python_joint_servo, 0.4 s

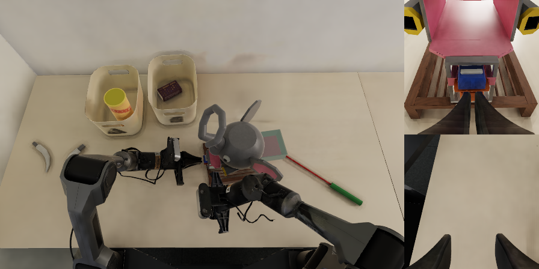R joints 49 85 -49 44 40 -82, 148 12 139, -8 57 -82, 99 13 0, 37. L joints -14 123 -50 80 -62 -21, 316 35 69, 14 -92 -38, -99 -15 0, 3. Camera 21 8 915, 42 1 -91, 0 -100 -1
right.servo_j([0.856, 1.486, -0.851, 0.771, 0.702, -1.425])
right.gripper.move(0.037)
left.servo_j([-0.236, 2.141, -0.866, 1.397, -1.089, -0.374])
left.gripper.move(0.003)

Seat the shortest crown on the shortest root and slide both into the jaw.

left.servo_j([-0.290, 2.152, -0.894, 1.353, -1.061, -0.390])
